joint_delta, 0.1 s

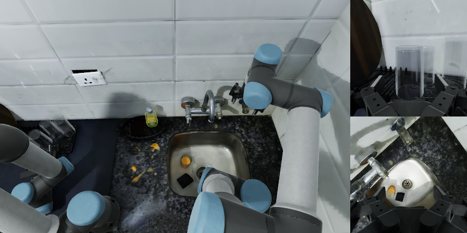R joints -205 -117 116 -90 -91 17, 332 -316 312, 1 -2 -100, -66 -75 1, 85. L joints -136 -65 149 -84 118 180, 303 627 73, 96 28 0, 28 -96 0, 85. Camera -137 -1 1042, 52 -3 -86, -6 -100 0

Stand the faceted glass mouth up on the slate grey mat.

L495505496498495500501
